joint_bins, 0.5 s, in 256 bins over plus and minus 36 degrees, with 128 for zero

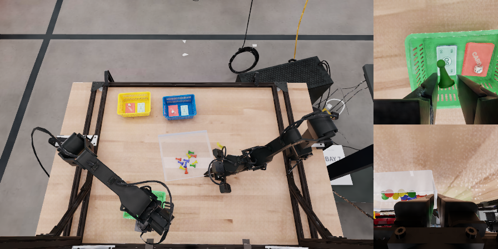R joints 16 102 31 31 5 8, -96 -74 32, -12 77 -63, -99 -13 2, 2. L joints -37 118 97 -69 0 62, -236 146 99, 1 0 -100, 16 99 0, 15. Camera -315 5 1036, 41 1 -91, 1 -100 -1

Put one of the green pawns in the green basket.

128 128 128 128 128 128 0 128 133 111 149 128 128 0
